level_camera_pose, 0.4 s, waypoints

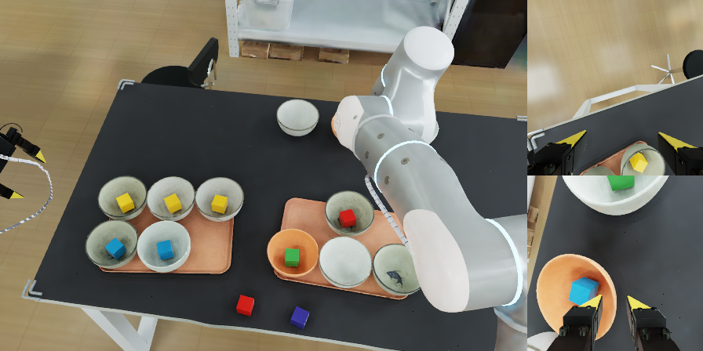R 256 886 748, -9 96 27, 29 28 -91, 24. L -503 766 542, 10 97 24, 37 -26 89, 84. Camera 940, 0 82 58, 100 0 0
R564722437491596527529528409024 L374692386510597524537474589084

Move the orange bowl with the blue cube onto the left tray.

R564724438492596527529528408000
